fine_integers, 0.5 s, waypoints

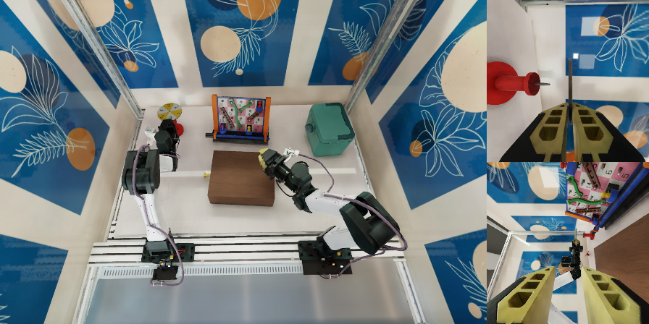R 320 -64 212, 74 67 -1, -1 -1 -100, 34. L 553 342 149, 99 15 -3, 3 3 100, 4. Camera -146 7 973, 50 0 -87, -2 -100 -1
32033,-6414,21244,-14827,6575,-6516,3363,55302,34248,14857,11395,13557,12881,420

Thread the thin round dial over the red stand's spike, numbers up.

32071,-6467,21215,-14867,6688,-6559,3446,55659,34819,15006,11410,13438,13233,0
